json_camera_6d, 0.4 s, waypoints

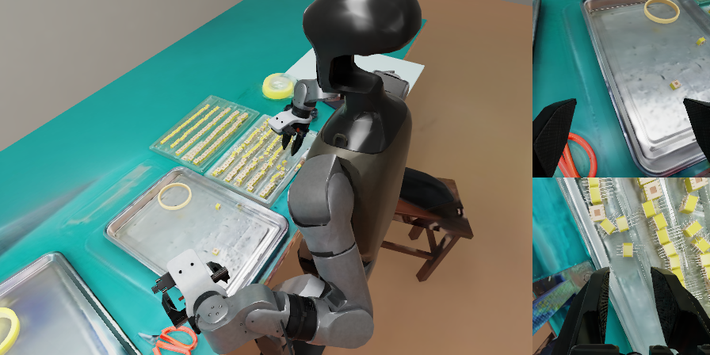R 65 -78 949, -24 81 54, -60 -56 57, 30. L -141 183 619, -48 -11 87, 79 -48 38, 82. Camera 714, 0 -67 -74
{"right": {"position": [0.065, -0.078, 0.949], "rotation": [-0.762, 0.188, -0.620, -0.601, -0.561, 0.569], "gripper": 0.030}, "left": {"position": [-0.141, 0.183, 0.619], "rotation": [-0.381, -0.868, -0.318, 0.790, -0.485, 0.375], "gripper": 0.082}}

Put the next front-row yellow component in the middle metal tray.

{"right": {"position": [0.055, -0.050, 0.964], "rotation": [-0.761, 0.189, -0.621, -0.602, -0.562, 0.567], "gripper": 0.030}, "left": {"position": [-0.141, 0.183, 0.619], "rotation": [-0.381, -0.868, -0.318, 0.790, -0.484, 0.375], "gripper": 0.082}}
